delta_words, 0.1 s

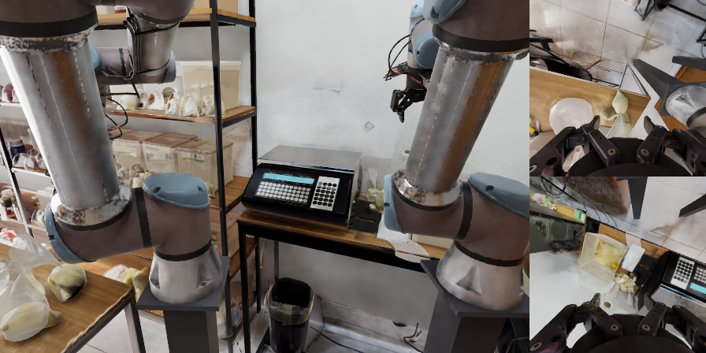R 456 180 937, 23 91 35, -97 23 5, 88. L -422 304 640, -5 88 -47, 99 -1 -12, 87. Camera 578, 0 37 93, 100 0 0

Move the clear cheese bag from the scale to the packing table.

done
